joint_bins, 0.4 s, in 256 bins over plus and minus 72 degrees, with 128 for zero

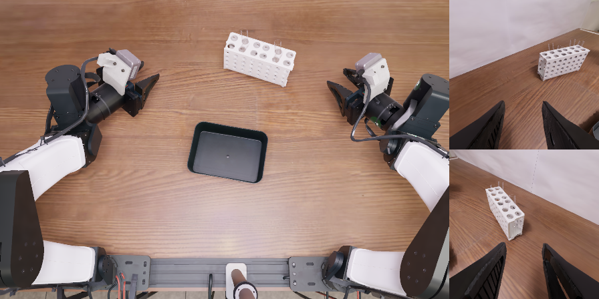R joints -20 91 40 18 -49 -32, 401 -253 159, 77 53 -35, 59 -80 10, 44. L joints 3 94 37 34 39 18, 416 162 153, 74 -59 -31, -63 -78 -3, 44. Camera 60 -4 785, 28 -1 -96, 1 -100 1

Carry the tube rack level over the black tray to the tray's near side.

133 182 211 45 126 67 115 119 183 220 46 149 186 114
